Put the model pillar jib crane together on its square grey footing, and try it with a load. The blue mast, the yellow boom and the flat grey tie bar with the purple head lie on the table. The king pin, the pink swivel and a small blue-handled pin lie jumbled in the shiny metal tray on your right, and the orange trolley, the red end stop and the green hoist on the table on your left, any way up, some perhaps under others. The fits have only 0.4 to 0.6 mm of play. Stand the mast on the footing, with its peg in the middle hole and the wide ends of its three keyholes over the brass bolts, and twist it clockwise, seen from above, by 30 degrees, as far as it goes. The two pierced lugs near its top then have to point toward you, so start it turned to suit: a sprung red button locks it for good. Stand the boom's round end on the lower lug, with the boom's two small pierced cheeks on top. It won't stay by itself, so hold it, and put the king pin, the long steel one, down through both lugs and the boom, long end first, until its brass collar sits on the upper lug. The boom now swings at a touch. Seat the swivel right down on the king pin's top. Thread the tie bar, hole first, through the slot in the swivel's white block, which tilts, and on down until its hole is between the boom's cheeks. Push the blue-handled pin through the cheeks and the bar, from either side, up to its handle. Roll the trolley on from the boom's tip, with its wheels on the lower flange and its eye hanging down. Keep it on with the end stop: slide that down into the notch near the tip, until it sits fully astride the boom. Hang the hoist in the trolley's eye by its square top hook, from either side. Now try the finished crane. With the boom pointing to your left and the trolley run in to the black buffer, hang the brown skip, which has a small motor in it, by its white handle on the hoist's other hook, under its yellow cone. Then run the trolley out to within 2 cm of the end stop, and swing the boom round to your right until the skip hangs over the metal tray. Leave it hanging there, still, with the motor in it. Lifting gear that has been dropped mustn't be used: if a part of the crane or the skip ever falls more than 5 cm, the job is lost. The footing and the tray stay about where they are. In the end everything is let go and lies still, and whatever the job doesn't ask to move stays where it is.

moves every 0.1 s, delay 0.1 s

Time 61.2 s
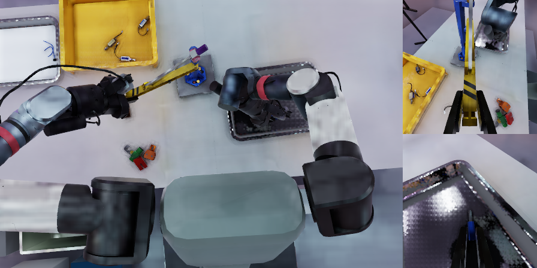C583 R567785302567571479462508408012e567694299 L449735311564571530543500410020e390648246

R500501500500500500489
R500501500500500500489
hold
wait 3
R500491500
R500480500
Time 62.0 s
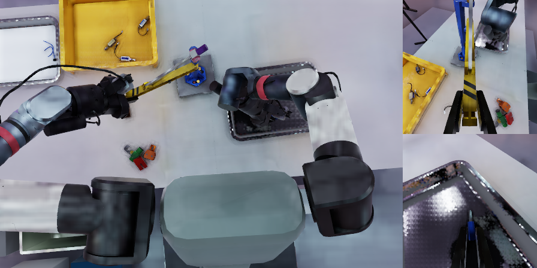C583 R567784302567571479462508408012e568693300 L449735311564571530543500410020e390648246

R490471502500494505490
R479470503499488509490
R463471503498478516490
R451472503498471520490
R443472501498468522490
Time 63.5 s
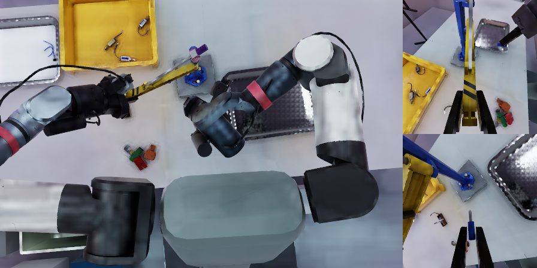C583 R492741302474586543587541471012e559668310 L449735311564571530543500410020e390648246

R443471498524469507490
R451475498521473507490e481498496
R459478498518477505490e490501497
R471486502512485504490
R478490506508490503490
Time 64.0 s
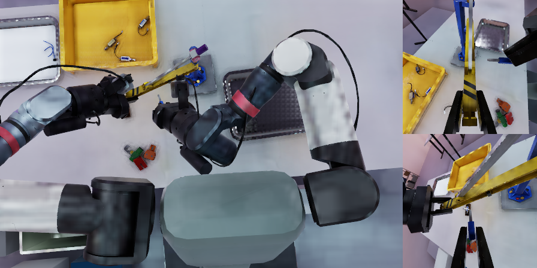C583 R467729302443565550582550528012e550664309 L449735311564571530543500410020e390648246

R489495509504496501490
R495497508
R498499505
R498498505
R499498503
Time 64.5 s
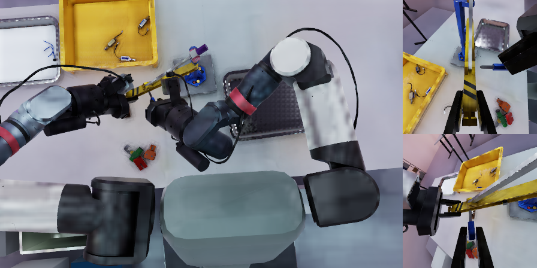C583 R465728304441564550581550531012e549663309 L449735311564571530543500410020e390648246

R499498503e503503500
R500498502e503504500
R500499502
R500498502
R500498502
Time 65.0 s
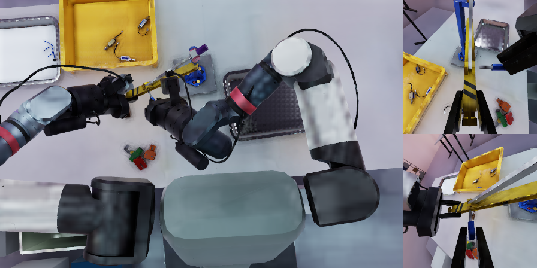C583 R465728304441563550581550531012e550664309 L449735311564571530543500410020e390648246

R500499501
R500499501
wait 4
R501500500
R502501501
R501501501
R500501501
hold
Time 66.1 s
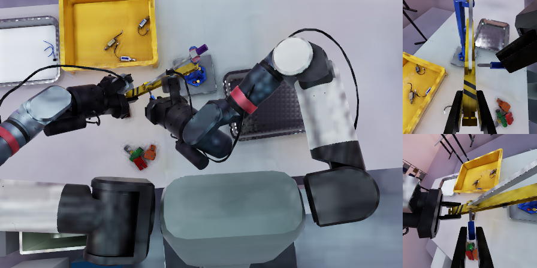C583 R465728305441563551581550531012e550664309 L449735311564571530543500410020e390648246

hold
hold
hold
R501502499
R501503499
R501502499
R500501500
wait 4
R499500501
R498500501
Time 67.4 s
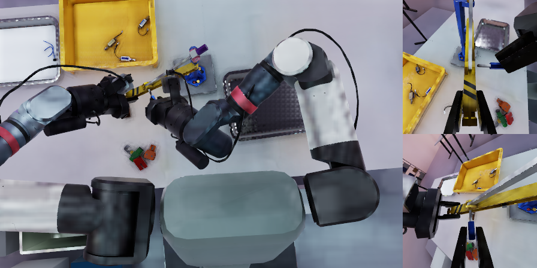C583 R465728305441563550581550531011e550664309 L449735311564571530543500410020e390648246

R499499502
R499499501
R498499502
R498499503
R498498503
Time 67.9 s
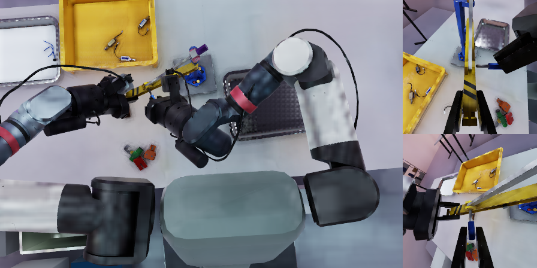C583 R465729306441563550581550531011e550664309 L449735311564571530543500410020e390648246

R498498503
R497498505
R497498507
R497497507
R499497507
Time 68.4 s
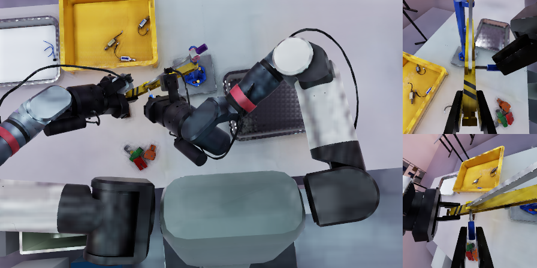C583 R464729306441564549581550531011e550664309 L449735311564571531543500410020e390648246

R499497507
R499497507
R499497507
R499497507
R499497507
R500497507
R500496507
R500497507
R500497507
R500497507
R500497507
R501496503
R503496500
R504496497
R503498495
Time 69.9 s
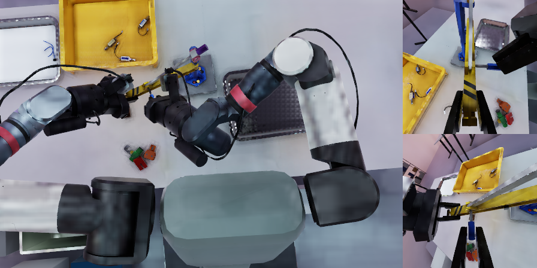C583 R465728306441563550581550531011e550664309 L450735311564571530543500410020e390648246

R501499497
R500500500
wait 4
R500500499499497500490
R501499497497493500490
R502499500498495500490
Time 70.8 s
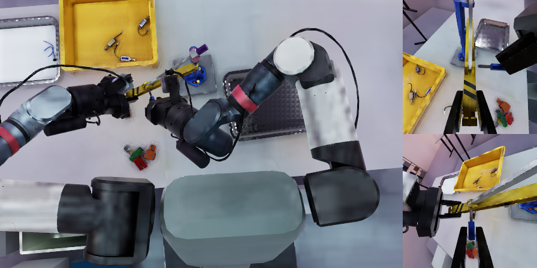C583 R465728304439564546579551534011e551664310 L450735311564571530543500410020e390648246

R501498503500498500490
R500499502
R500499503
R499499502
R499499502
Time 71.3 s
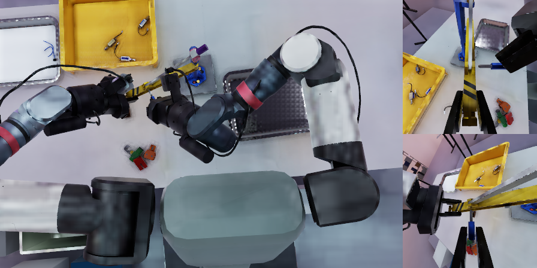C583 R465728305438565545578551535011e554662310 L450735311564571530543500410020e390648246

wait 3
R500499501
R500499501
R500499502
R499499502
R499499503
R499499502
R499499502
